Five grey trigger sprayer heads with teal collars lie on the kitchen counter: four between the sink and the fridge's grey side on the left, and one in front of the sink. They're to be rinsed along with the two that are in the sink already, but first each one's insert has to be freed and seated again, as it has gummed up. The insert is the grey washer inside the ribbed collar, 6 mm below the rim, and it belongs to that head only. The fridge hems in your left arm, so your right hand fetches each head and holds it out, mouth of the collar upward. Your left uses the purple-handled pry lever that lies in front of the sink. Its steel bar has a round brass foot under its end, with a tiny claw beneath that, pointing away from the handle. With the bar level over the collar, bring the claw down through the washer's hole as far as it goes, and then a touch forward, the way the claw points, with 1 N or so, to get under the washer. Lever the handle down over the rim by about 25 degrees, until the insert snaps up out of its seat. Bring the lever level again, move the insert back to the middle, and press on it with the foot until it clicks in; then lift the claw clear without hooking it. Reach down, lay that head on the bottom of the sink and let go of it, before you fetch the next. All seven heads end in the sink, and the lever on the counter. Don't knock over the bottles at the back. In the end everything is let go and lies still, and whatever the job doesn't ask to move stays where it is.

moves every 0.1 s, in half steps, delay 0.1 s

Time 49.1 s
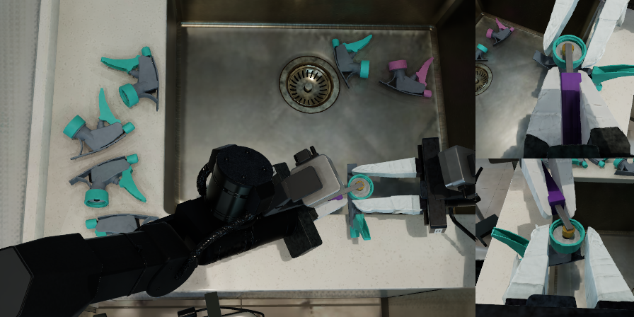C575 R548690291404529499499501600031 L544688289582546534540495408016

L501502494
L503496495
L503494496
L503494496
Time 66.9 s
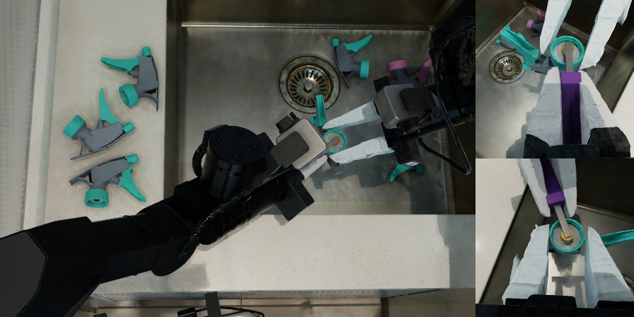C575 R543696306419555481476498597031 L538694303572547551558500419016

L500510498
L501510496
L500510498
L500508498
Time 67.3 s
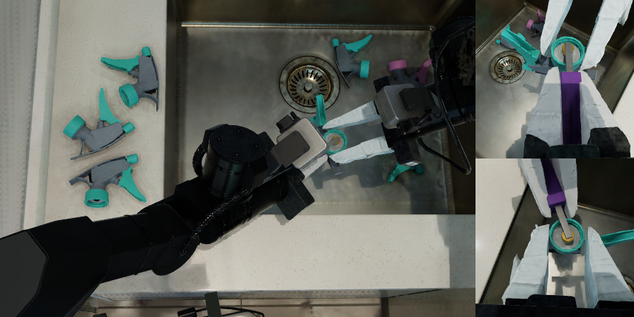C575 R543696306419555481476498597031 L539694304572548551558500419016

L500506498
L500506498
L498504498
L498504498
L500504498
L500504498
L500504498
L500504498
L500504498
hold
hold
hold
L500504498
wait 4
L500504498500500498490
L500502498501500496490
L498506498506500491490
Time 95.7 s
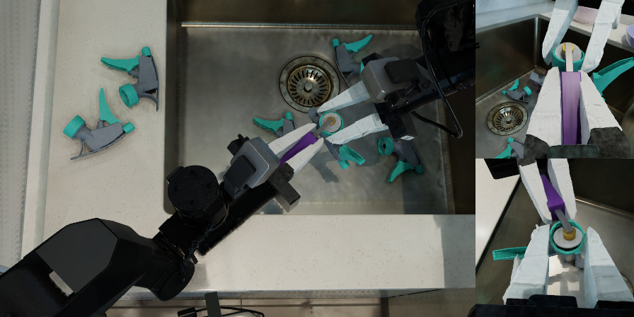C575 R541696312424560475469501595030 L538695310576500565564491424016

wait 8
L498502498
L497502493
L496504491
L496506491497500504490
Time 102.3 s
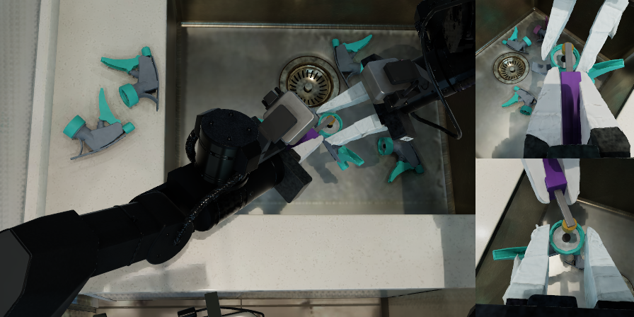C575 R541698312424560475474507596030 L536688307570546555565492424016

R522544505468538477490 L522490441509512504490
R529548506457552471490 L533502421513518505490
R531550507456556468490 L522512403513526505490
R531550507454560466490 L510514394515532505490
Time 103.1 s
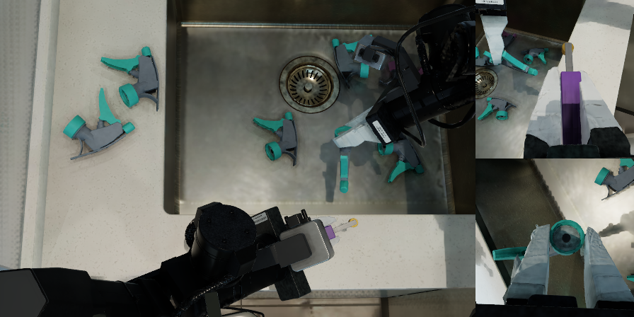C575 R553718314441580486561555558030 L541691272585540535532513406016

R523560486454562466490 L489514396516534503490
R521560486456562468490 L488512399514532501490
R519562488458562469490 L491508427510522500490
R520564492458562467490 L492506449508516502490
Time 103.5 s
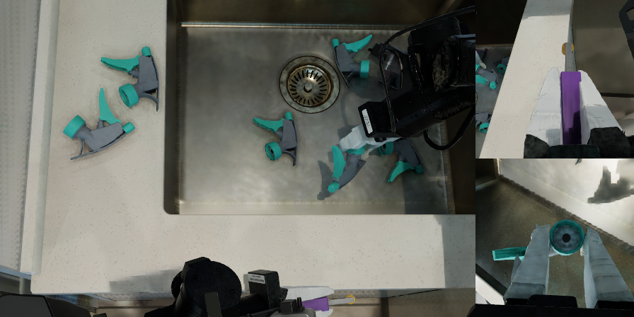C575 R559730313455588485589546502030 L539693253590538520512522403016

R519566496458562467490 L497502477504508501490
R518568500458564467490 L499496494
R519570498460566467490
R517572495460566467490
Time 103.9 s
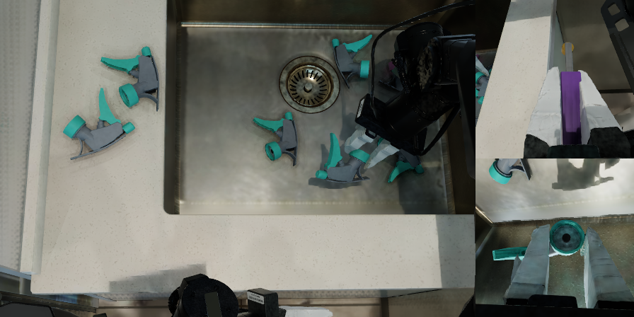C575 R563741313467592478583517447030 L539694250591538517508524403016

R517572489461562469490
R515572487463558470490
R512570484472542478490
R507566487481526486490
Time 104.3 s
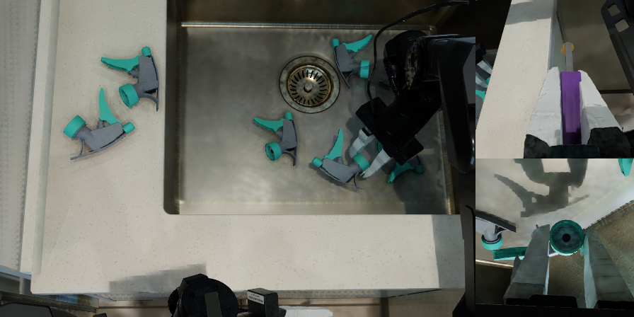C575 R567753313474592469555487417030 L539693250591538517509524403016

R502554488489514492490
R500542492
R497526495
R498516498
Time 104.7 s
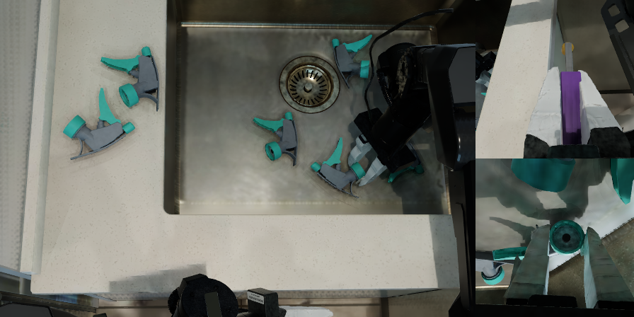C575 R567761311475591466549481415030 L539693250591538517509524403016

R498508500
R498504502
R498500502
hold
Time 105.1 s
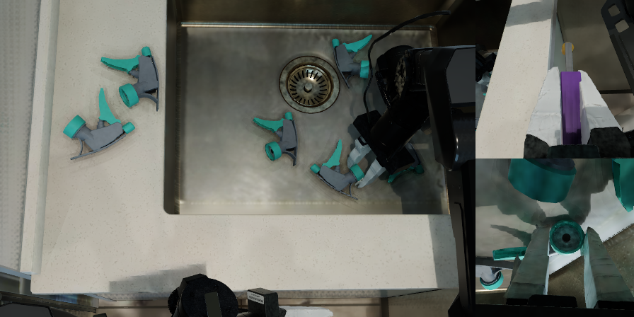C575 R567762311475591466549481415030 L539693250591538517509524403016

hold
hold
R496500499500498500517
R498500500500498500517
R500496502500500500512
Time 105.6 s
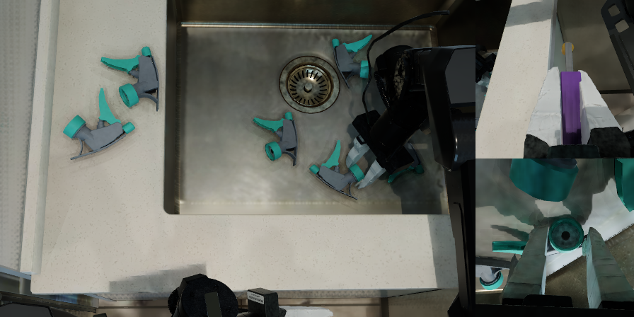C575 R567762311476591466549481415045 L539693250591538517509524403016

R501490504
R503474507500498500500
R504460511502496500500
R484448507505478503500
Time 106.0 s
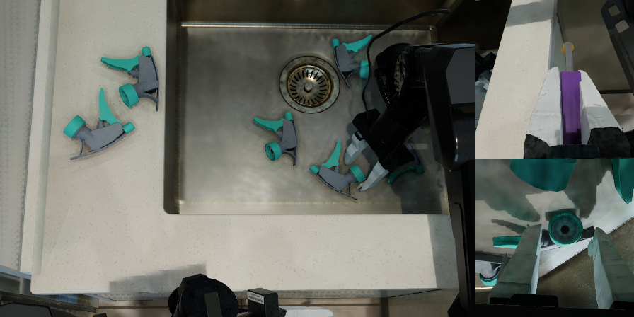C575 R567758311476591465550480416046 L539693250591538517509524403016

R465440499507460504500
R433444490513438507500
R413450488518424510500
R404460492520418512500
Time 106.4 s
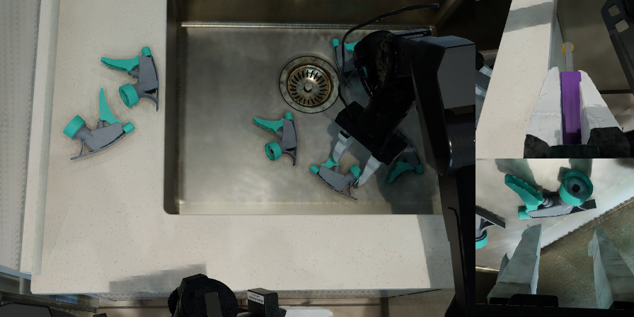C575 R557749310487593465580488441046 L539693250591538517509524403016

R405470503521418515500
R407478515523420515500
R407482524528420514500
R405474525530422512500
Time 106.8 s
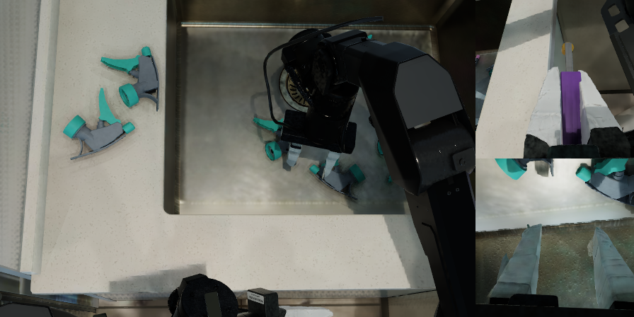C575 R540745312497597476600502496046 L539693250591538517509524403016

R404464521530422512500
R406444521530422512500
R408428518530424512500
R415412517532424513500
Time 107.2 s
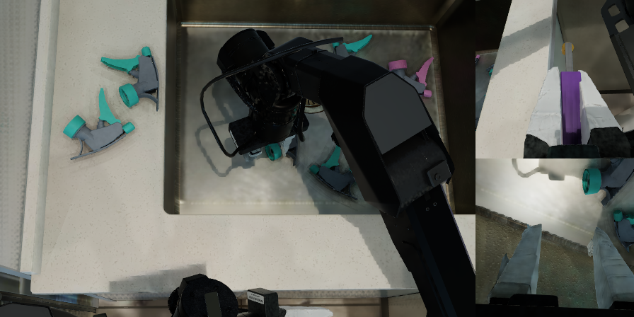C575 R523737315499600495586504551046 L539693250591538517509524403016

R419402518532424511500
R424398521531424509500
R428398522531424509500
R430412520531424507500
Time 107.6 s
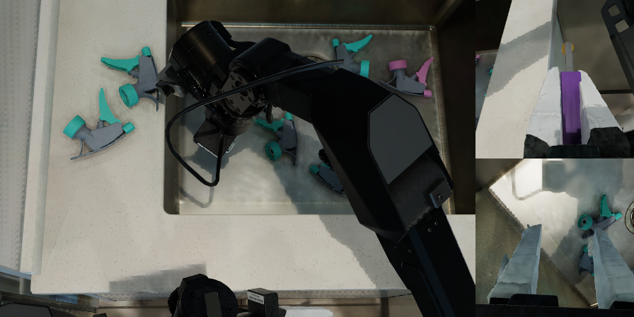C575 R508719319491599514544492589046 L539693250591538517509524403016

R430420522534426505500
R422432520538430504500
R414440519540432504500
R412448508538436504500
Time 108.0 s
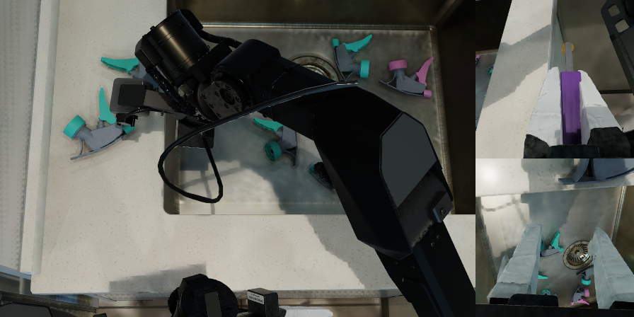C575 R493705324478593530493467594046 L539693250591538517509524403016

R413454504538442504500
R434468501530460504500
R456482495520476502500
R482492496510488500500
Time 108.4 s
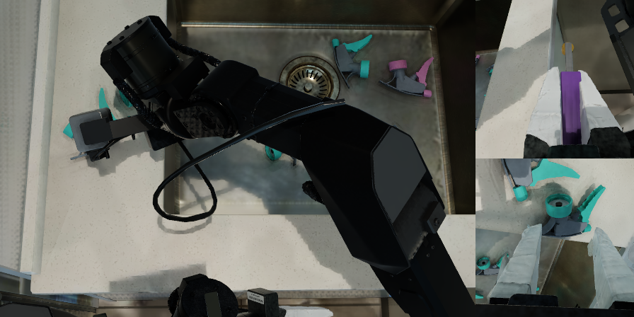C575 R479698325465584541467448578046 L539693250591538517509524403016

R495496497
hold
hold
hold
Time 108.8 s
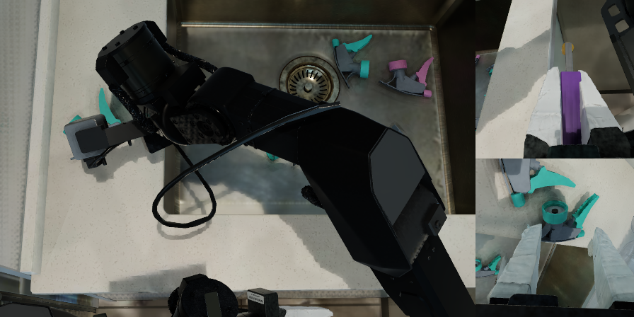C575 R478698324464583542466446577046 L539693250591538517509524403016

R500506502
R497512504
R495528505
R495542505
R497552505
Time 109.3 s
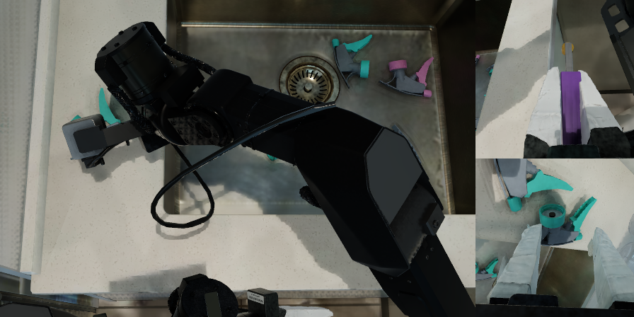C575 R477700325463582543466445576046 L539693250591538517509524403016

R496552507
R496544507
R496538507
R497526505
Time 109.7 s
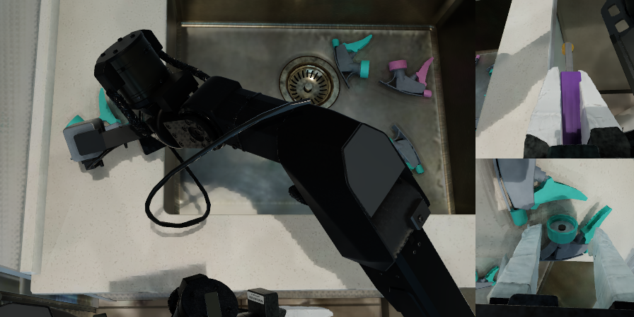C575 R476708326464583542465446577046 L539693250591538517509524403016

R499520504
R501510504498502500469
R502508502498502500469
R502508502498502500482
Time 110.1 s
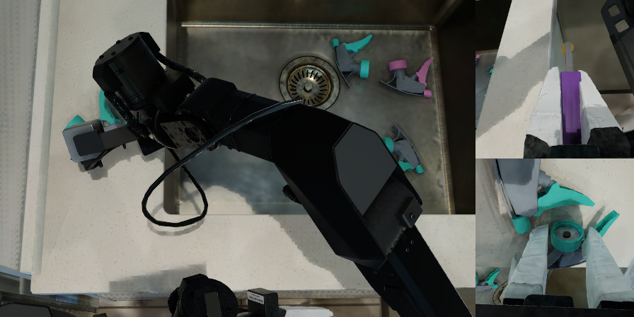C575 R475709327464583542466446577031 L539693250591538517509524403016

R504508501498500498485
R504508501498500498485
R504508501500500498485
R504506501
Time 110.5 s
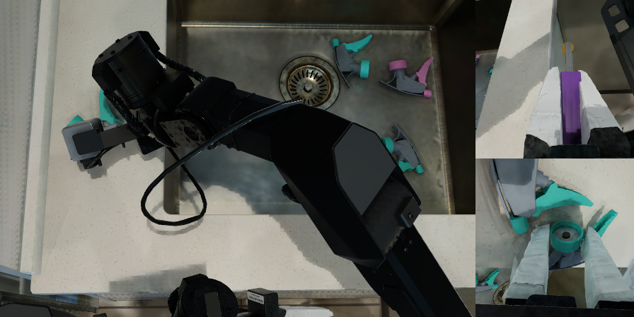C575 R475709327464583542466446577031 L539693250591538517509524403016

R502504500
R502504498
R502504498
hold
R502504498
R502494498
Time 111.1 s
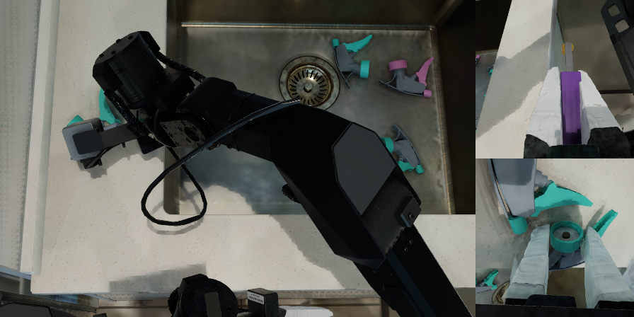C575 R475709327464583543466446577031 L539693250591538517509524403016

R502484498
R517464497498504498490
R529446500501508496490
R562446497502516492490
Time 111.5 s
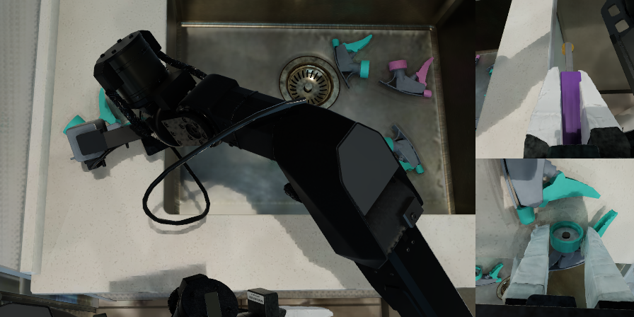C575 R480708326470586541464450579031 L539693250591538517509524403016

R591450495502520490490
R603488487492514490490
R601518486483510492490
R575560481467502499490
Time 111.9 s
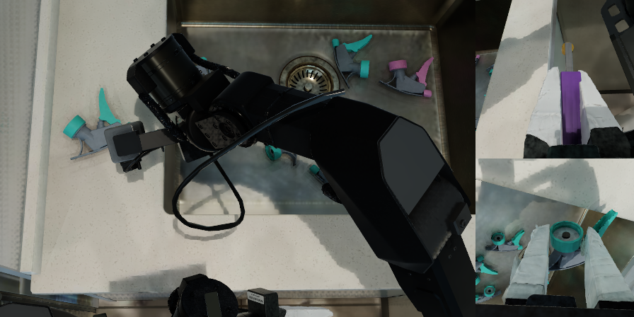C575 R499709322482592536467460585031 L539693250591538517509524403016

R550586478457494509490
R532592482453492519490 L504498511498498500490
R526590483450494526490 L507494524496496499490
R527556489451498537490 L516484550491494496490
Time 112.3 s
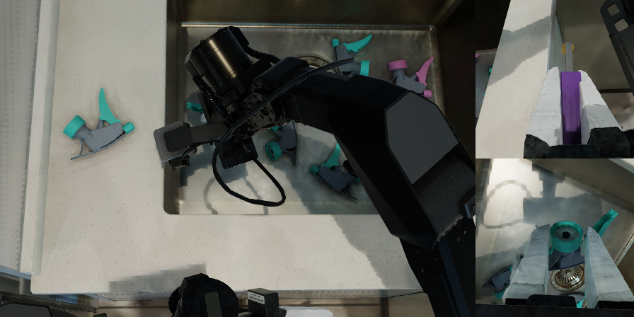C575 R506726315468595501464487593031 L540693251591538517508523403016

R531526496455502542490 L522476572487490493490
R551476500462506543490 L524468591485486493490
R566444499469510542490 L525468593485486493490
R586418489476512536490 L521464594483486492490
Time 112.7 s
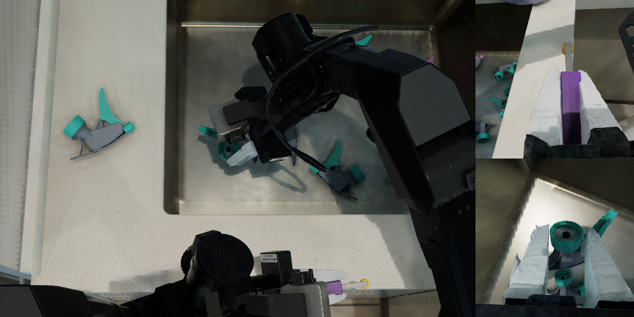C575 R514726312440576473467507594031 L544686265591536519516512402016

R594406481483512531490 L517460594483486494490
R598402471487512532490 L511460594485486495490
R601404468491516535490 L507460595485484495490
R599408476495528536490 L498482589484486497490
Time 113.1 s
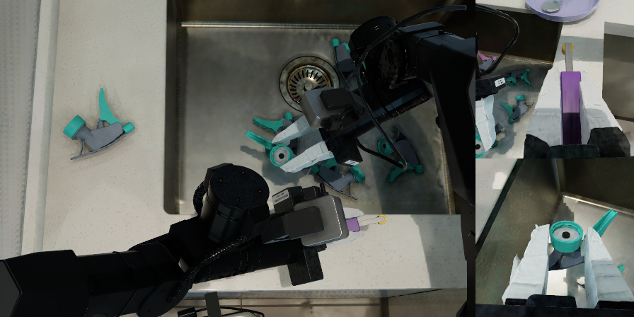C575 R534709304422554469470512595031 L547678282591535523525499403016

R595412485498538538490 L493500580486488497490
R582412489504546531490 L494520560490492500490
R570416488503552525490 L495530542494496501490
R542430486509538516490 L497532522
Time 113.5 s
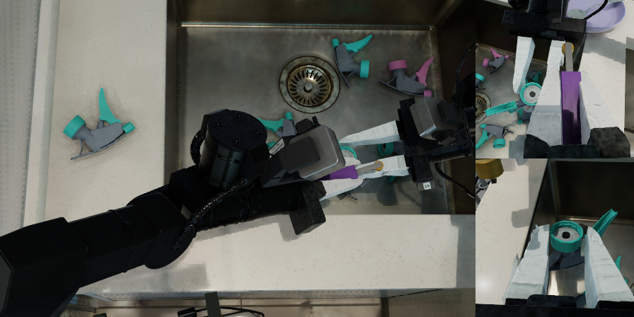C575 R550693301406532495497507600031 L546678294590535526530492405016

R524448485505528507490 L497530514
R508470491506512501490 L500520508
R503484496504504499490 L498516508
R498492502506500499490 L499512506
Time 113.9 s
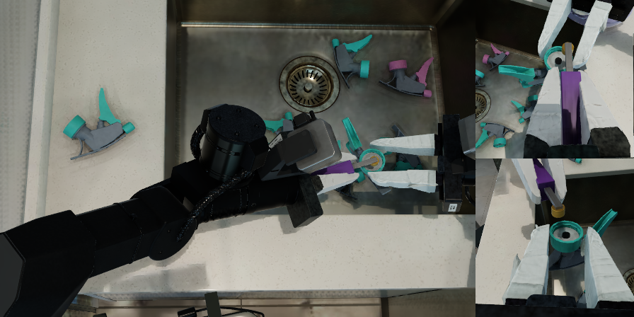C575 R553687298405529507509507599031 L546682295590536525530491405016

R498494502 L497508505
R498496502 L499506504
R499496504 L499506504
R500496502 L497506504
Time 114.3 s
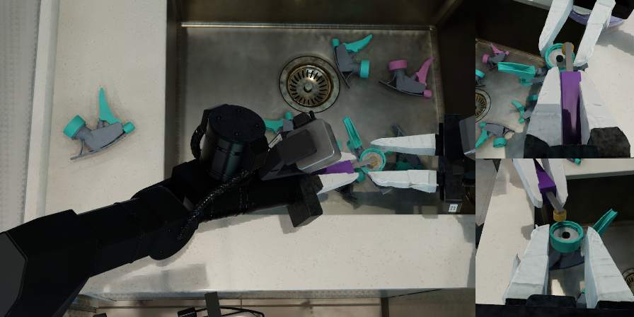C575 R553687298405529507510506599031 L546682295590536526530491405016

R498498502 L497506504
L499504504
L499504504
hold
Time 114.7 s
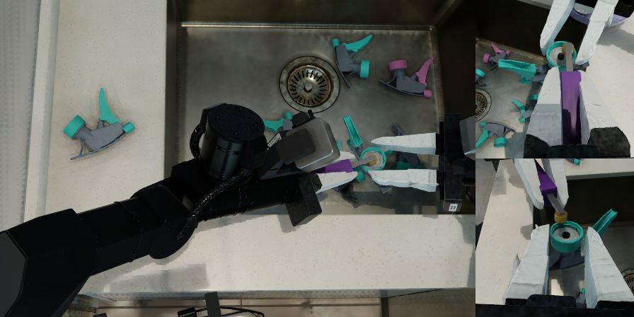C575 R553686299405530508510505599031 L546683296590536526531491405016

hold
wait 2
L500500500500500498490
L502502500501500496490
L501508504499498494490
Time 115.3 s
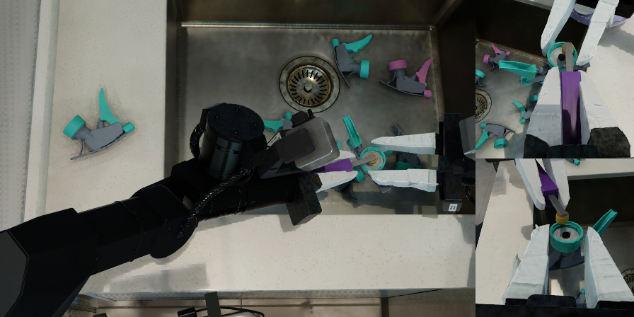C575 R553686299405529508510505599031 L546682296590534526531491405016

L502516502500498492490
L502522502
L502524500499500496490
L504518499
